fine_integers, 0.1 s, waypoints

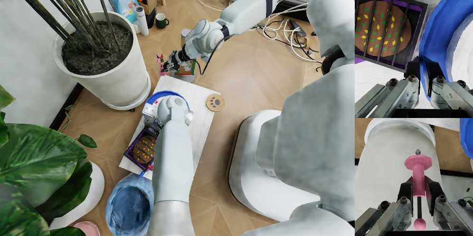R 575 -207 426, 65 16 -74, -24 97 0, 16. L 494 81 357, 26 9 -96, 1 -100 -9, 5. Camera 357 189 1068, 10 -27 -96, -94 -33 0
57515,-20699,42637,-2884,23938,1122,1558,49365,8059,35702,-30230,101,-4006,546

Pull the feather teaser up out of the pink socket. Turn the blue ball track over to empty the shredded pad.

57523,-20743,42632,-2927,23932,1146,0,50675,3941,32090,-30188,59,-4064,0
